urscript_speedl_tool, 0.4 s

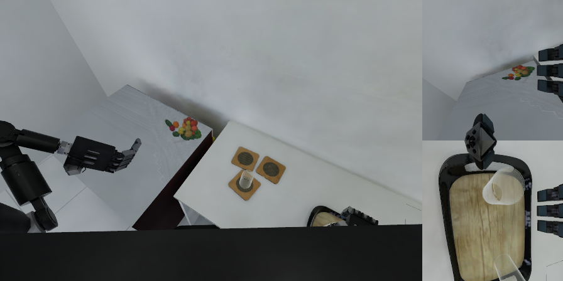R 578 933 158, -12 98 -16, -97 -15 -21, 114, tips -110 -43 143, -160 -172 130, -136 -195 129, -108 -213 123. L -439 626 424, -33 31 89, 94 9 32, 114, tips -112 41 144, -161 174 130, -136 197 129, -110 216 121. Base. Camera 1058, 0 81 59, 100 0 0

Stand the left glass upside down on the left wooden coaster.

speedl(in_tool([-0.005, -0.004, 0.032, 0.00, 0.00, 0.00]), a=5) # right
rq_move(0) # right
set_thumb([0.000, 0.000, 0.000]) # right
set_index([0.000, 0.000, 0.000]) # right
set_middle([0.000, 0.000, 0.000]) # right
set_ring([0.000, 0.000, 0.000]) # right
speedl(in_tool([0.000, 0.000, 0.000, 0.00, 0.00, 0.00]), a=5) # left
rq_move(0) # left
set_thumb([0.000, 0.000, 0.000]) # left
set_index([0.000, 0.000, 0.000]) # left
set_middle([0.000, 0.000, 0.000]) # left
set_ring([0.000, 0.000, 0.000]) # left
set_base([0.000, 0.000, 0.000])
